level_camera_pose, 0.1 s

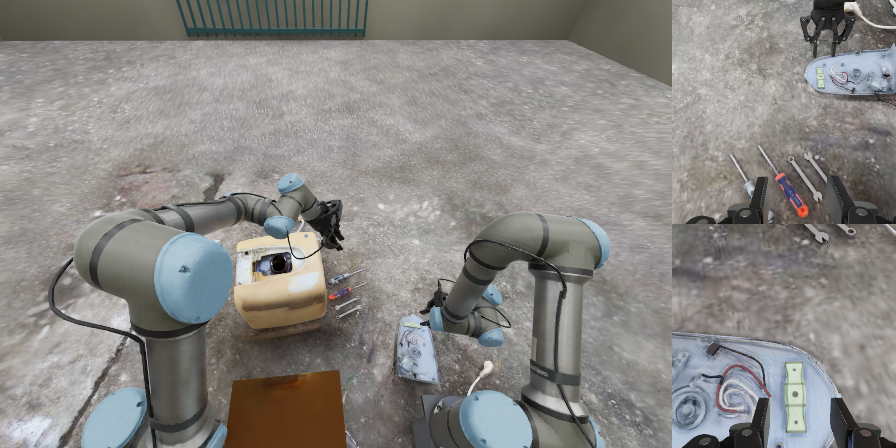R 399 1097 443, -54 84 8, 15 0 99, 45. L 40 787 594, 54 84 -8, -14 -1 -99, 42. Camera 1191, 2 75 66, 100 -3 0
R600774361446584508515500599045 L510697399554584492486499401042

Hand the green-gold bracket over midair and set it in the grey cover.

done
